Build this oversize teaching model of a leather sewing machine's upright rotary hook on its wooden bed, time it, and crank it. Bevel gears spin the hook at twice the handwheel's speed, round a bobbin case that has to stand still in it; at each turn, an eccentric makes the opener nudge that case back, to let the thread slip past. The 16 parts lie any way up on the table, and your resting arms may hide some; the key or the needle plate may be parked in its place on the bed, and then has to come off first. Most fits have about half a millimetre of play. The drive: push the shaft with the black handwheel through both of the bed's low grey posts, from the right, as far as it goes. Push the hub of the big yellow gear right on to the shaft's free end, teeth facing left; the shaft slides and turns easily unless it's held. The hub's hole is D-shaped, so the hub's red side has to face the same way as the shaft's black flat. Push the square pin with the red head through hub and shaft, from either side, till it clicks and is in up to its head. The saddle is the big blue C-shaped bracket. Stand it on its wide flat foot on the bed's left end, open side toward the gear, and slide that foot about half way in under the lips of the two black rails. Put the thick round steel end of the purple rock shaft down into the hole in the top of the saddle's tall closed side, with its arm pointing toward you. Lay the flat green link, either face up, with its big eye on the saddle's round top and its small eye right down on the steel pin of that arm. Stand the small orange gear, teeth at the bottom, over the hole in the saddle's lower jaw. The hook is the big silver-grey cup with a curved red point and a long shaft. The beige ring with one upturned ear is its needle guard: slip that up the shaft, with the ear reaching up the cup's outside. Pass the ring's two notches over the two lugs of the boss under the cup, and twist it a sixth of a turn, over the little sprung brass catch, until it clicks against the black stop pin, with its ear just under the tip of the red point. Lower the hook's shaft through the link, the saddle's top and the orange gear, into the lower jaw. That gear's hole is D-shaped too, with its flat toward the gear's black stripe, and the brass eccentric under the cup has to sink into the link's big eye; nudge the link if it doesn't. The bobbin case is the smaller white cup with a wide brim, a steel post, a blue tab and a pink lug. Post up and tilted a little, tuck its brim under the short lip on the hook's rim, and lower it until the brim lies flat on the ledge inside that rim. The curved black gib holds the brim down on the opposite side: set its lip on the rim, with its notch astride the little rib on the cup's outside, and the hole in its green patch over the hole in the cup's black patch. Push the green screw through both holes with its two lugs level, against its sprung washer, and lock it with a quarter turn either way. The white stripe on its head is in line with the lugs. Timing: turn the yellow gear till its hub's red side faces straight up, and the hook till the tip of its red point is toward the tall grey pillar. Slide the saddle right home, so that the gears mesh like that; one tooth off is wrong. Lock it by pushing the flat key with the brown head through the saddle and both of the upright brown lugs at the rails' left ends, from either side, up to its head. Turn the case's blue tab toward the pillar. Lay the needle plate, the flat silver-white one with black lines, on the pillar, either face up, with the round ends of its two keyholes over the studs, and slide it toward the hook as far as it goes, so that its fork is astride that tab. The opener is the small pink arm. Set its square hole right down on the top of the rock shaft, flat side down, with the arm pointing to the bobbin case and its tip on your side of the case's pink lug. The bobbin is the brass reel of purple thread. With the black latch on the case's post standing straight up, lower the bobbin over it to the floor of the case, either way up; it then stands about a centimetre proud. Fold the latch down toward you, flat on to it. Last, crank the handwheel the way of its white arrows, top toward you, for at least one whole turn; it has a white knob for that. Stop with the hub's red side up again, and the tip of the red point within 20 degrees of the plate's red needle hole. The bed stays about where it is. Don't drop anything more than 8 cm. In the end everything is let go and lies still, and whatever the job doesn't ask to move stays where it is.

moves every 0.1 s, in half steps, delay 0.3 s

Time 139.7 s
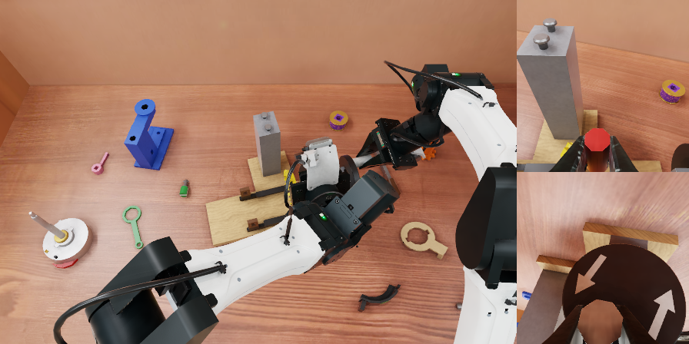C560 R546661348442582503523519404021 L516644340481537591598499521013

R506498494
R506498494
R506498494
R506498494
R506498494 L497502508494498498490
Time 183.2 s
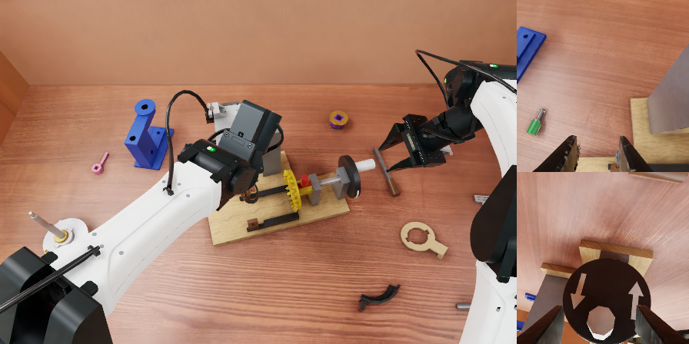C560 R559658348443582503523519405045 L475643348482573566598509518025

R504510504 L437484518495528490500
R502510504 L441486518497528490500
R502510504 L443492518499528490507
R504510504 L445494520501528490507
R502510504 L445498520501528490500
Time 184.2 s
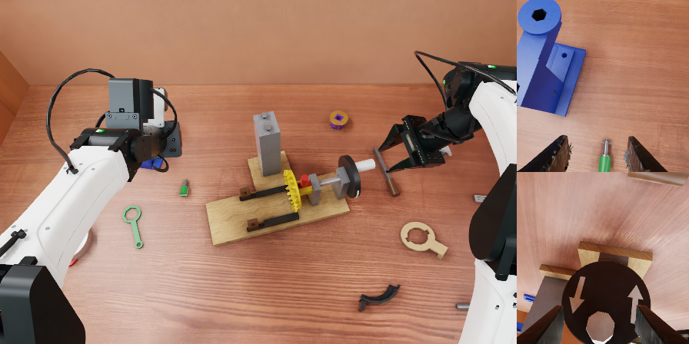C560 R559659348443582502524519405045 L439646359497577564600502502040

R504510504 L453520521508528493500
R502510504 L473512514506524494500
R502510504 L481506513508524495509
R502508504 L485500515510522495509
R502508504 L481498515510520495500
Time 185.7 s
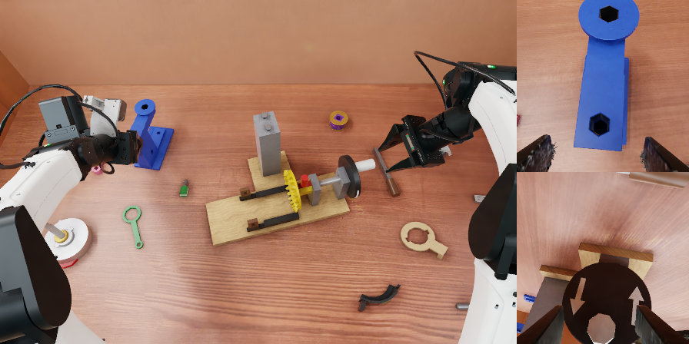C560 R559660348443582502524519405045 L419657365509573568599500487057

L503476510508510497500
L503476510508508497500
L503476510508508495500
L503476510508508495500
L503476510508508495500
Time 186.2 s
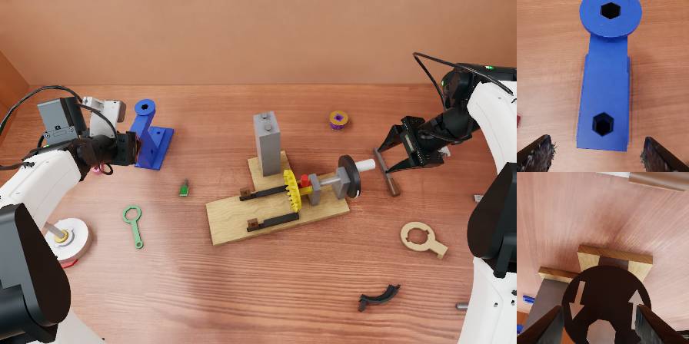C560 R559661348443582501524518405045 L419657365510573568599500485057

L503476510508508497500
L503476512508508497500
L503476510508508497500
L503476510508508497500
L503476512508508497500
L503476510508508497500
L503476512508506497500
L503476510508506495500
L503476510508506495500
L503476510508506497500
L505478510508506495500
L503476510508506495500
L503476510508506495500
L505476510508506495500
L505476510508506495500
L503476510508506495500
L503478510508506495500
L499482508506504498500
L496486506504502500500
L494488504
L494488504
L494488504
L496488504
L496488504
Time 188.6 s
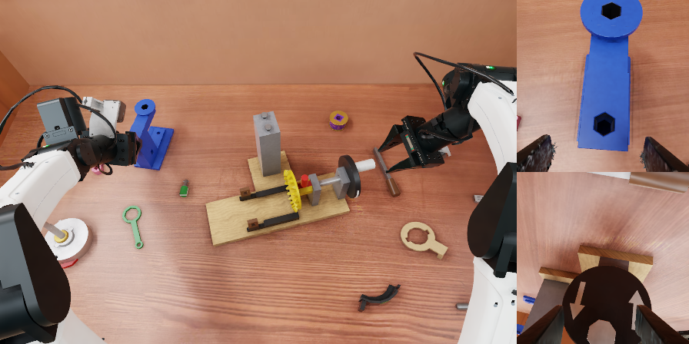C560 R559661349443582501524518405045 L418657365510573568599501485057

L496488504
L496488504
L496488504
L498488504
L500488504
L504488506
L506488506
L507486508
L509484507504504498500
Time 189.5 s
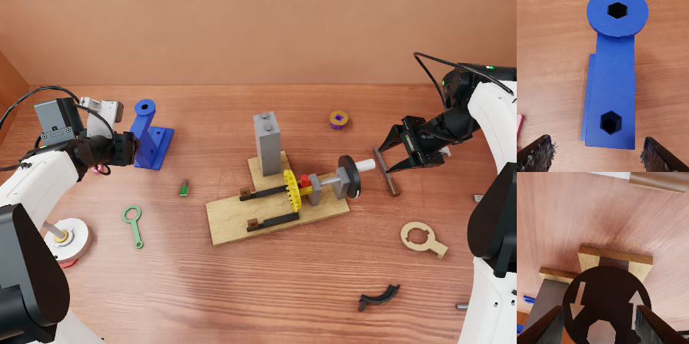C560 R559661349443582501524518405045 L417657365509573568599501486057

L509482509506506498500
L511480511506506498500
L511478511506506498500
L509480511506506498500
L507480512506504498500
L507480510506504498500
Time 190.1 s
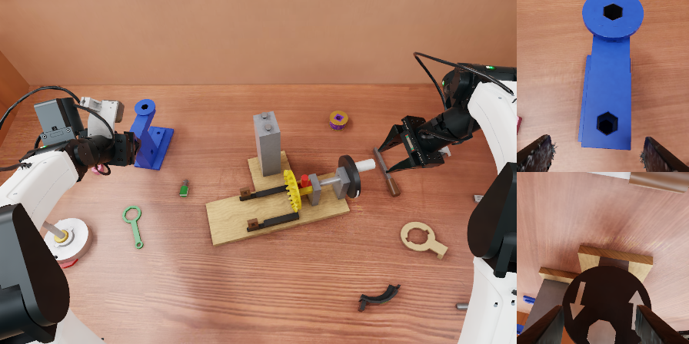C560 R559661349443582501524518405045 L418657365511572568599500484057

L505480510506504500500
L505480510506504500500
L505480510506502500500
L503480510
L503482510
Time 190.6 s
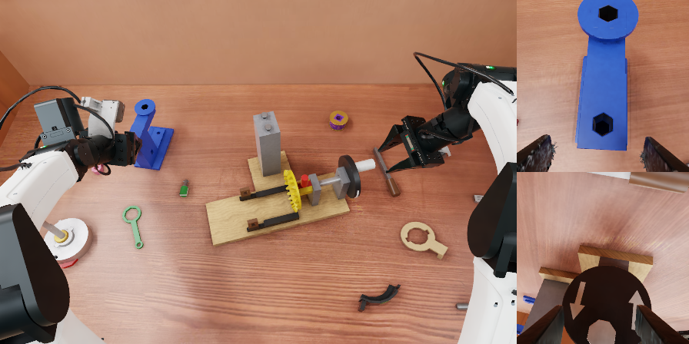C560 R559661349443582501524518405045 L419657365512572568599499483057

L503482508
L505482510
L505482508
L503482508
L505482508
L505482508
L503482508
L503482508
L505482508
L505482508
L503482508
L505482508
L505482508
L505482508
L505482508
L503482508
L503482508
L510498527504504500500
L515510541504504500500
L519524547
L520526531
L522520527500504498500
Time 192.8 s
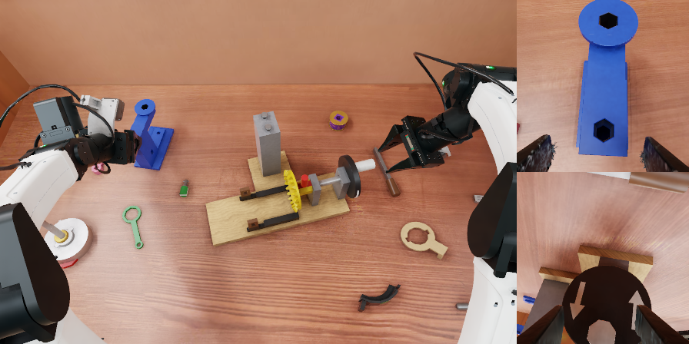C560 R559661349443582501524518405045 L418656368512570570599500483057

L516510529
L514510529
L516514525
L518514523
L515508521
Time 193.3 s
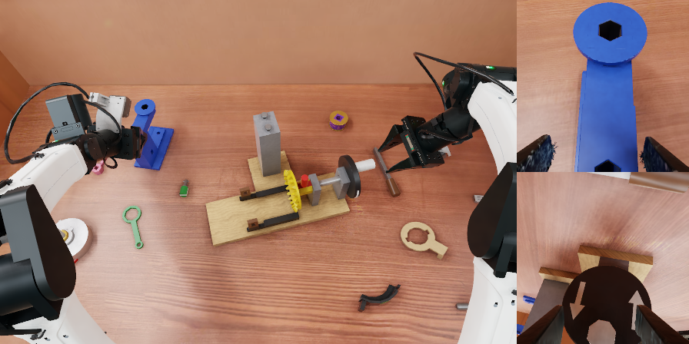C560 R559661349443582501524518405045 L419661373513570570598500481057

L513506519
L513508521
L513510519
L513508515
L511504511
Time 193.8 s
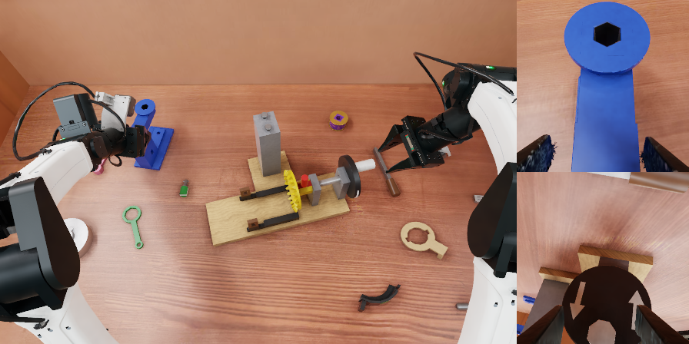C560 R559661349443582501524518405045 L420664376514570570598500480057

L509498511
L509498509
L509498509
L509500509
L509500509
